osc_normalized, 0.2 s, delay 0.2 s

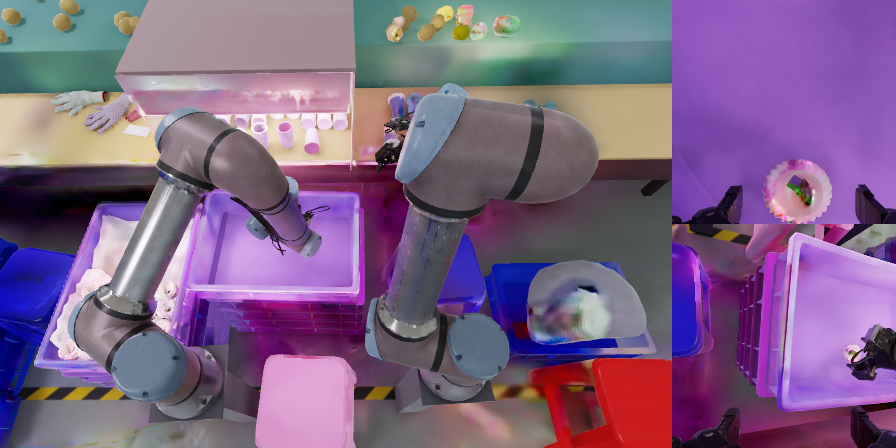R 544 -230 54, 4 38 -92, 2 92 38, 87. L 547 124 -250, 11 14 -98, -80 60 -1, 88. Camera -150 -45 937, 51 -1 -86, -6 -100 -2

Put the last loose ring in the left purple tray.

[-0.098, 0.063, -0.055, 0.082, -0.016, 0.000, -1.00, 0.000, 0.001, -0.007, 0.000, 0.000, 0.000, -0.91]
